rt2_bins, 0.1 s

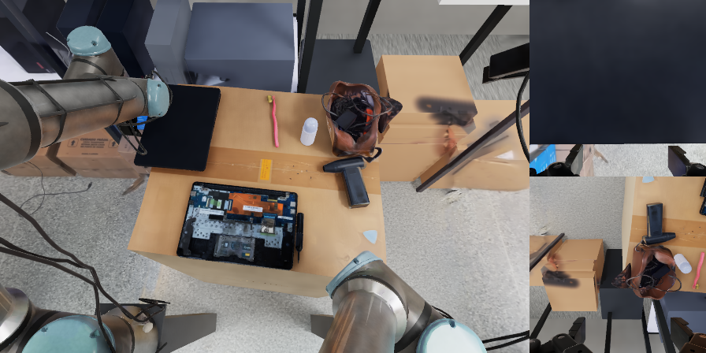R 377 -365 445, 50 -2 -86, 1 100 -1, 88. L 590 372 5, 0 0 -100, -99 10 0, 87. Camera 73 -8 769, 41 0 -91, 1 -100 0

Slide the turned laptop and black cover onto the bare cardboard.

0 128 128 128 128 128 128 0 128 126 128 128 128 128 4
